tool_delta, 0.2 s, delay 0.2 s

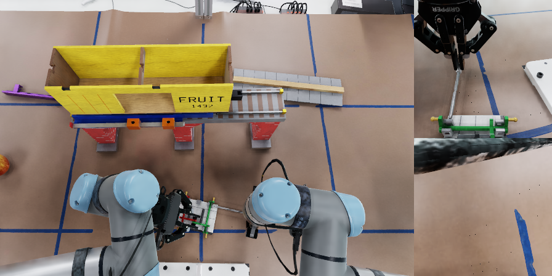R 127 776 60, 1 100 0, -21 0 -98, 8. L -30 763 39, 69 71 -15, -22 0 -98, 26. Camera 806, 1 94 35, 100 -1 0

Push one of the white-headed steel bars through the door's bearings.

R495500499500500500492 L500500500500500500475
